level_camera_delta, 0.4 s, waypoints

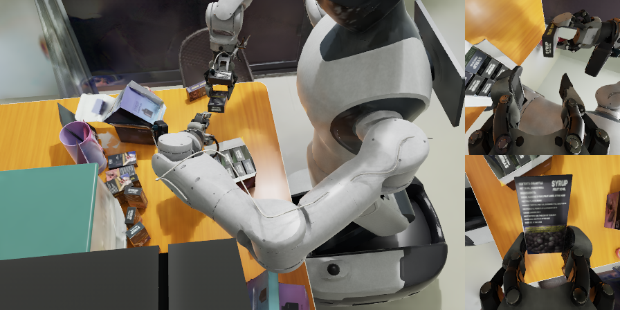R -52 962 840, -9 86 -50, -99 -2 14, 55. L -84 890 675, 22 55 81, 9 -83 54, 50. Camera 1155, -1 84 54, 100 1 0

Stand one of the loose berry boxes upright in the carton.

R495494493499504499460 L500509515510495498499
